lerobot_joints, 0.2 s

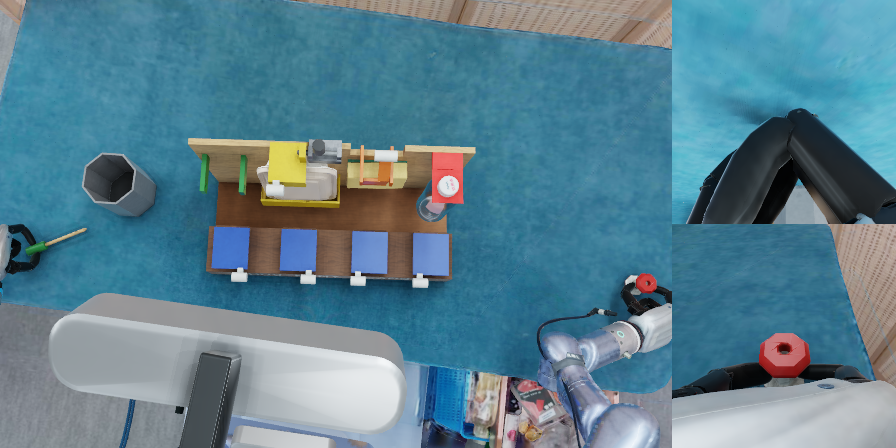R joints 30 -91 18 -56 7 61 12, 389 -586 28, 88 8 -47, 9 -100 -2, 18, tips -14 95 111, -33 108 140, -35 76 91, -47 74 74, -60 69 60. L joints -6 -75 -12 -67 64 42 -10, 279 554 12, 28 -46 -85, 85 53 -1, 15, tips 7 97 112, 29 107 142, 31 83 91, 43 85 73, 56 79 58. Camera 228 -37 1107, 17 3 -98, 16 -99 0
{"right_j1.pos": 30.2, "right_j2.pos": -91.2, "right_j3.pos": 17.6, "right_j4.pos": -56.4, "right_j5.pos": 6.6, "right_j6.pos": 61.2, "right_j7.pos": 11.7, "right_grip.pos": 17, "right_thumb_x.pos": -14.1, "right_thumb_y.pos": 95.4, "right_thumb_z.pos": 110.5, "right_index_x.pos": -32.9, "right_index_y.pos": 108.3, "right_index_z.pos": 139.9, "right_middle_x.pos": -34.7, "right_middle_y.pos": 76.3, "right_middle_z.pos": 90.9, "right_ring_x.pos": -47.1, "right_ring_y.pos": 74.2, "right_ring_z.pos": 74.4, "right_little_x.pos": -60.5, "right_little_y.pos": 69.4, "right_little_z.pos": 60.0, "left_j1.pos": -5.6, "left_j2.pos": -75.5, "left_j3.pos": -12.1, "left_j4.pos": -67.3, "left_j5.pos": 63.9, "left_j6.pos": 41.8, "left_j7.pos": -10.3, "left_grip.pos": 14, "left_thumb_x.pos": 6.6, "left_thumb_y.pos": 96.9, "left_thumb_z.pos": 112.1, "left_index_x.pos": 29.1, "left_index_y.pos": 106.9, "left_index_z.pos": 142.3, "left_middle_x.pos": 30.6, "left_middle_y.pos": 83.3, "left_middle_z.pos": 90.8, "left_ring_x.pos": 43.0, "left_ring_y.pos": 84.6, "left_ring_z.pos": 72.8, "left_little_x.pos": 56.4, "left_little_y.pos": 78.7, "left_little_z.pos": 58.2}

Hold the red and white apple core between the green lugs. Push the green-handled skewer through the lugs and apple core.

{"right_j1.pos": 28.9, "right_j2.pos": -83.1, "right_j3.pos": 18.8, "right_j4.pos": -69.4, "right_j5.pos": 7.0, "right_j6.pos": 62.8, "right_j7.pos": 11.6, "right_grip.pos": 0, "right_thumb_x.pos": -14.1, "right_thumb_y.pos": 95.4, "right_thumb_z.pos": 110.5, "right_index_x.pos": -32.8, "right_index_y.pos": 108.0, "right_index_z.pos": 139.7, "right_middle_x.pos": -34.7, "right_middle_y.pos": 76.3, "right_middle_z.pos": 90.8, "right_ring_x.pos": -47.1, "right_ring_y.pos": 74.2, "right_ring_z.pos": 74.4, "right_little_x.pos": -60.4, "right_little_y.pos": 69.4, "right_little_z.pos": 59.9, "left_j1.pos": -5.6, "left_j2.pos": -67.5, "left_j3.pos": -12.9, "left_j4.pos": -78.5, "left_j5.pos": 60.4, "left_j6.pos": 42.4, "left_j7.pos": -4.9, "left_grip.pos": 0, "left_thumb_x.pos": 6.6, "left_thumb_y.pos": 96.9, "left_thumb_z.pos": 112.1, "left_index_x.pos": 29.1, "left_index_y.pos": 106.8, "left_index_z.pos": 142.3, "left_middle_x.pos": 30.6, "left_middle_y.pos": 83.3, "left_middle_z.pos": 90.8, "left_ring_x.pos": 43.0, "left_ring_y.pos": 84.6, "left_ring_z.pos": 72.8, "left_little_x.pos": 56.4, "left_little_y.pos": 78.7, "left_little_z.pos": 58.2}
